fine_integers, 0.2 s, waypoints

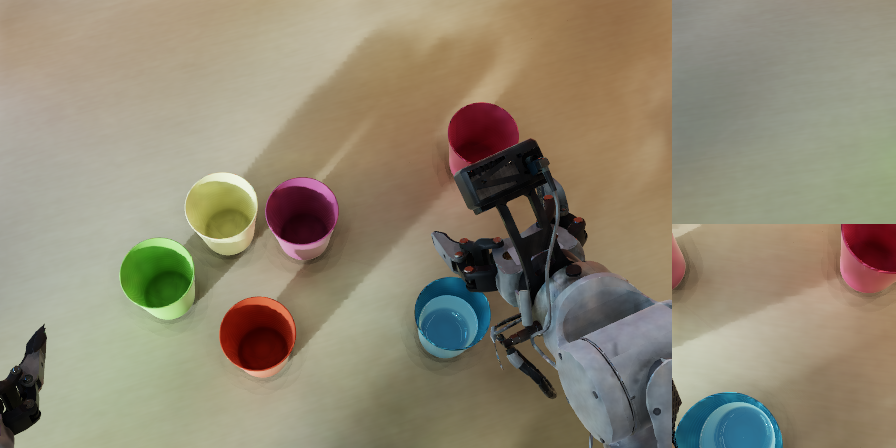R 454 -244 191, 80 10 -59, 14 -99 2, 103. L 467 229 208, 94 -14 -31, -15 -99 -3, 103. Camera 179 -12 1037, 34 -10 -94, -29 -96 0
45351,-24384,19057,-27503,-2158,-14028,10331,46677,22858,20850,24811,-2185,18070,10309

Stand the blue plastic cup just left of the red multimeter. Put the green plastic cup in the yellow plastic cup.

44424,-23704,18018,-27427,-2158,-14089,10233,47816,19472,19570,25429,-2464,17033,10181
